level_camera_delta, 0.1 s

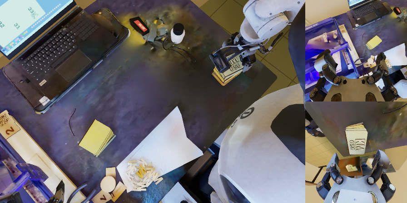R 294 816 406, 0 100 0, -45 0 89, 106. L -283 651 -33, -34 57 75, 92 3 39, 120. Camera 951, 0 96 29, 100 0 0

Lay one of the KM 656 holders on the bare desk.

R500512500500500500499
